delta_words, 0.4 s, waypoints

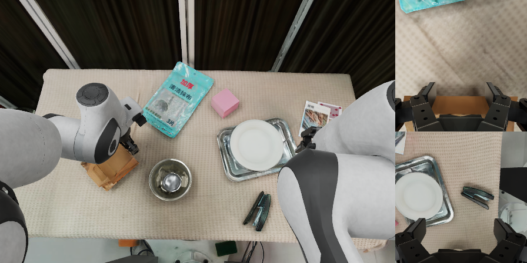R 231 576 134, -2 100 1, -7 1 -100, 85. L -232 844 291, -1 100 0, 70 1 -72, 62. Camera 892, 0 93 37, 100 -1 0

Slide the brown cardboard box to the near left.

L left 34 up 3 near 32 tipright 1 open 1
